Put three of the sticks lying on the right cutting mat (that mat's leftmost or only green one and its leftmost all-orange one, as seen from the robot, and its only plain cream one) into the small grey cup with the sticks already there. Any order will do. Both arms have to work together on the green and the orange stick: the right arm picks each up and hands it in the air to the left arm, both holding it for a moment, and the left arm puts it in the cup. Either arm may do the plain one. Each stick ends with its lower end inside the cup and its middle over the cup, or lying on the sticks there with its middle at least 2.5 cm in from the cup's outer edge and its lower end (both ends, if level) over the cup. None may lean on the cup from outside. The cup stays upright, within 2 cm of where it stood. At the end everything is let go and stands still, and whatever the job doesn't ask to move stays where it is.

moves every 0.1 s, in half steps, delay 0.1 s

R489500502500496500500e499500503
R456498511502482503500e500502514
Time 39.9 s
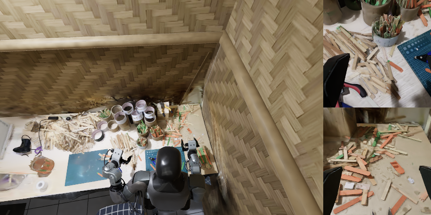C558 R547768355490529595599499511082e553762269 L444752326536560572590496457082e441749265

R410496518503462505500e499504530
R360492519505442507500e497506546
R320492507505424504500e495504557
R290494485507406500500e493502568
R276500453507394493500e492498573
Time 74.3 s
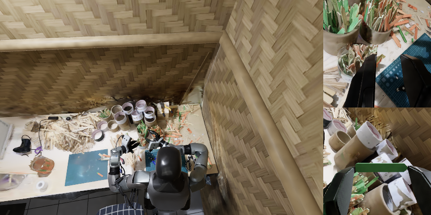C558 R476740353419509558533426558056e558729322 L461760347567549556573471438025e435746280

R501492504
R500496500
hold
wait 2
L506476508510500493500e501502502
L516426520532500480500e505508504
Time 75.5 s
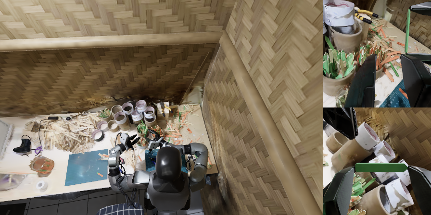C558 R476740354419508558534425557056e558729322 L464742351572520566569476432025e437748281

L502494499
L502496499
hold
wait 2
L514492503501504497500e500500507
L538482503500510493500e502502520
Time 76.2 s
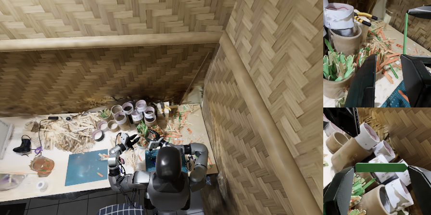C558 R476740354419508559534425557056e558729322 L464740351572519567569477432025e437748281

L549480500499512491500e503502525
L534490496497510495500e500500514
L515500497
L504504499
hold
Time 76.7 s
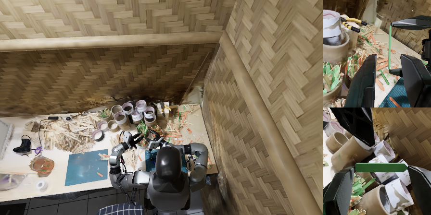C558 R476740354419508559534425557056e558729322 L470738351576516562564474428025e437749285

hold
hold
L512504511e505504511
L538510530e512512531
L551512535e516514537
L536514521e511510524
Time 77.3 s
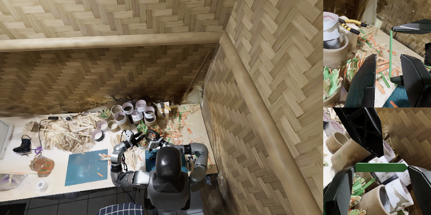C558 R476740354419508559534425557056e558729322 L476739355576516563564475428025e438749287

L516510506
L504504499
hold
hold
hold
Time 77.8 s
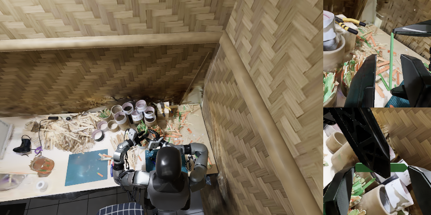C558 R476740354419508559534425557056e558729322 L477739356576517562564474428025e439750290

hold
L502500499500500500475
L500500500500500500475
L500500500500500500488
hold
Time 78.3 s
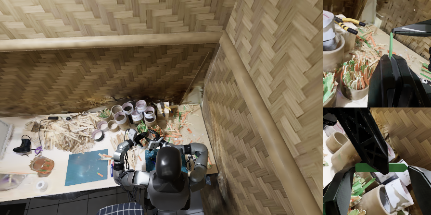C558 R476740354419508559534425557056e558729322 L477740356576517562564474428000e439750290

hold
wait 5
R500500500500500500514
R500500500500500500512
R500500500500502500508
hold
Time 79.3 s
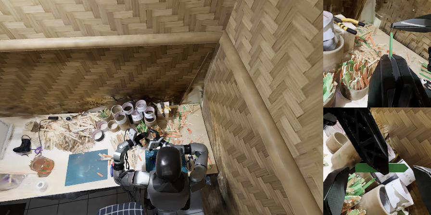C558 R476740354420508559534425557067e558729322 L477739356577517562564474428001e439750290

hold
hold
R503492493
R510484490
R525470483
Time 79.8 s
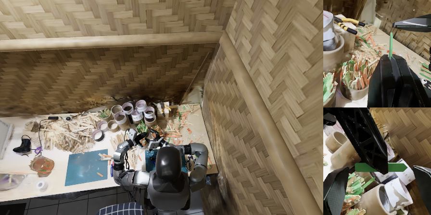C558 R477738353420508559534425557067e560727322 L477739356577517562564474428001e439750290

R536460478
R553444478493494490500
R566434483486490480500
R580432496481486472500
R578436500478484472500
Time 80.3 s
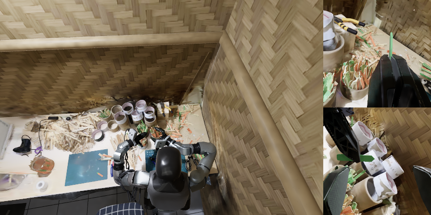C558 R490726351419520556524425561067e569717319 L477739356577517562564474428001e439750290

R550458502483488483500
R519480499491494494500
hold
R503502505
R503502505
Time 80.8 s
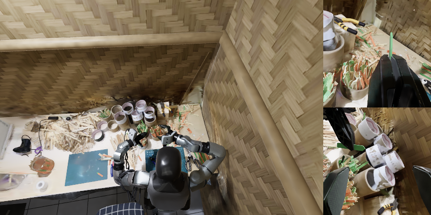C558 R496721350418529549514427567067e576709314 L477740356577517562564474428001e439750290

R505502507
R505502507
R503502505
hold
hold
